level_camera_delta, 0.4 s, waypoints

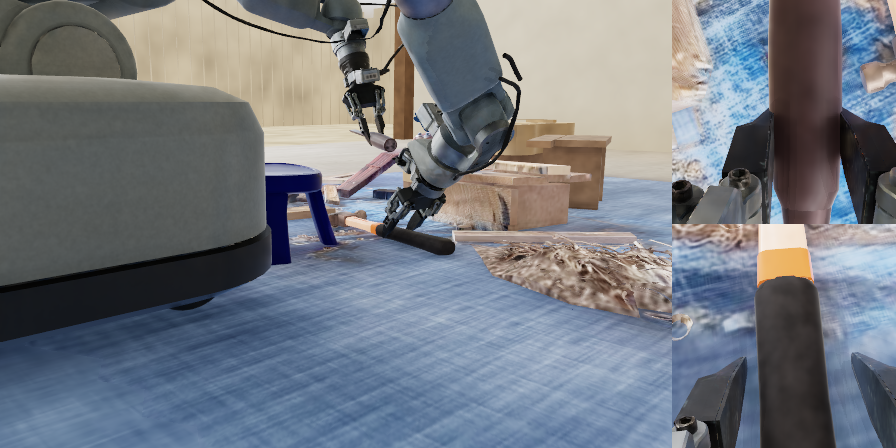R 110 229 1119, -34 73 59, 86 0 50, 49. L 85 73 1339, 25 90 -37, -95 14 -29, 26. Camera 245, 0 19 98, 100 0 0

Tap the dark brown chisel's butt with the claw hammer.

R481499520493499496502 L502499499500500500474
